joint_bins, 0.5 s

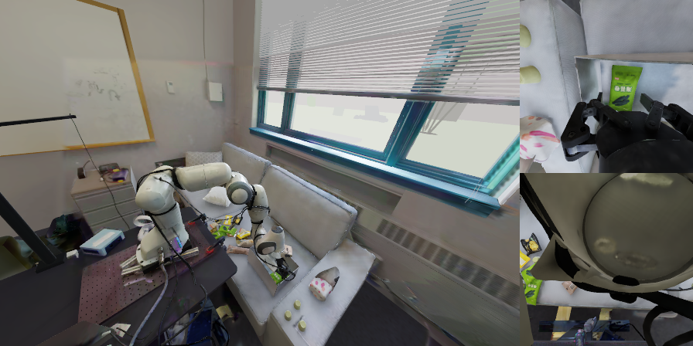R joints -28 80 -9 -91 -5 176 -19, 458 -363 65, -1 -18 -98, 10 98 -18, 82. Camera -73 -677 1075, 62 64 -45, 74 -67 6

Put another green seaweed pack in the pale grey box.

153 85 137 112 134 83 143 255
